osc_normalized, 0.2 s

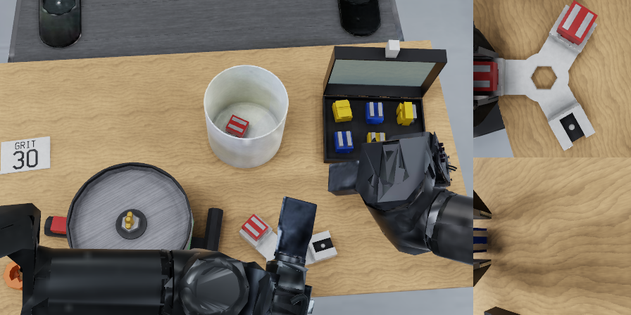R 376 -358 34, -9 -48 -87, 98 -18 0, 44. L 247 -84 33, 16 -5 -99, -30 -96 0, 40. Camera 121 -14 895, 39 -3 -92, -7 -100 0

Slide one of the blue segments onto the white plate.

[-0.002, 0.017, -0.010, -0.112, 0.026, -0.002, 0.17, 0.000, 0.000, 0.000, 0.000, 0.000, 0.000, 0.99]
